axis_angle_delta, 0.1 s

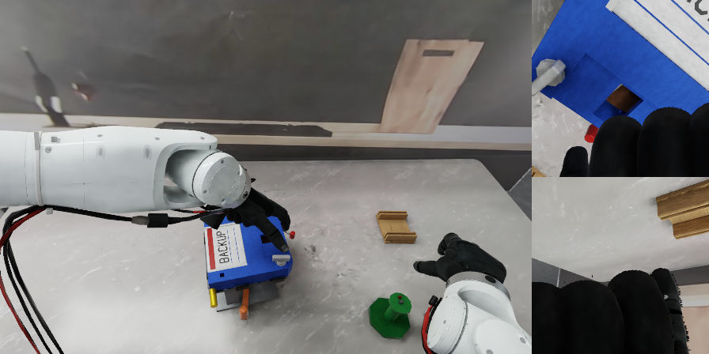R 389 -357 172, 56 30 -77, -51 86 -5, 53, tips -13 -117 190, 3 -181 199, 2 -129 114, 45 -151 89, 21 -128 75. L 421 -8 195, -57 -31 -76, 82 -10 -57, 93, tips -75 93 204, -67 208 193, -16 130 115, -2 131 104, 11 127 98. Camera 86 -10 711, 72 0 -70, 1 -100 1

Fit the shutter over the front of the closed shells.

right position: -3.3 -2.9 -3.2; rotation: 0.00 0.53 -0.85 9.4; gripper: 5.5; thumb: 0.0 0.0 0.0; index: 0.0 0.0 0.0; middle: 0.0 0.0 0.0
left position: 0.0 0.0 0.0; rotation: -0.09 0.76 -0.65 0.1; gripper: 9.5; thumb: 0.1 0.1 0.0; index: 0.1 0.0 0.0; little: 0.0 0.0 0.0
